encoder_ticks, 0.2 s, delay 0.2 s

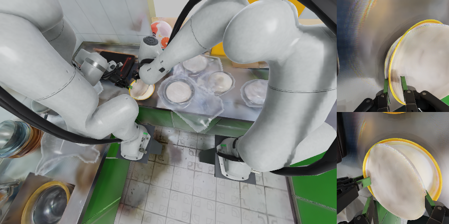R joints 27 40 32 -106 -12 159 58, 357 329 292, -3 40 -92, 7 -91 -40, 88. L joints 44 11 -9 -147 -34 138 61, 345 448 242, 3 -47 -88, 7 -88 47, 25. Camera -91 10 924, 37 14 -92, 16 -98 -9
2359,2504,2417,839,1912,3859,2702,88,2545,2174,1945,372,1656,3619,2744,25

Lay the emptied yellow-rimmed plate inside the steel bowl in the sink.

2312,2489,2472,820,1948,3889,2665,88,2535,2179,1945,366,1666,3650,2731,11
